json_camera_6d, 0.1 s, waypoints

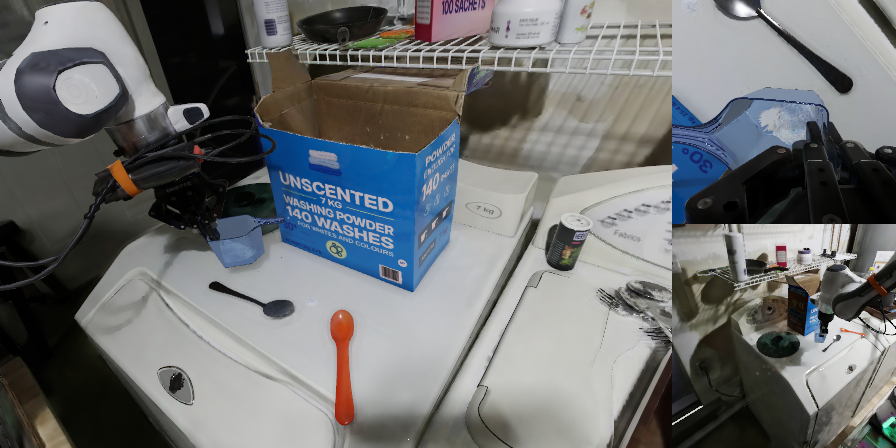R -209 18 610, 29 77 56, -95 32 3, 3. Camera 439, -9 -82 -57
{"arm": {"position": [-0.209, 0.018, 0.610], "rotation": [0.156, 0.543, -0.825, -0.945, 0.324, 0.035], "gripper": 0.003}}

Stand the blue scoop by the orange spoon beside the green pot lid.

{"arm": {"position": [-0.208, 0.016, 0.612], "rotation": [0.154, 0.550, -0.821, -0.944, 0.327, 0.042], "gripper": 0.000}}
